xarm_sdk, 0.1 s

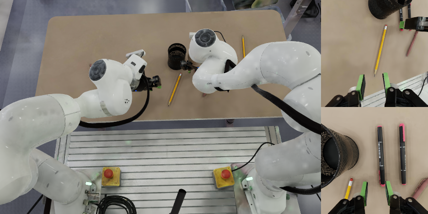R 478 -135 44, 23 0 -97, -5 -100 -1, 32. L 360 46 116, 26 -48 -84, 0 -87 50, 32. Camera -178 18 1119, 41 0 -91, -3 -100 -2
right.set_servo_cartesian([477.7, -134.8, 44.3, -179.3, -13.5, -2.7])
right.set_gripper_position(337)
left.set_servo_cartesian([359.6, 45.8, 116.1, 149.2, -13.2, 7.6])
left.set_gripper_position(339)

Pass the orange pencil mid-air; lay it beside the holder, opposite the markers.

right.set_servo_cartesian([450.1, -98.9, 60.6, -179.2, -7.4, -10.8])
right.set_gripper_position(339)
left.set_servo_cartesian([359.5, 45.6, 116.1, 149.2, -13.2, 7.6])
left.set_gripper_position(335)
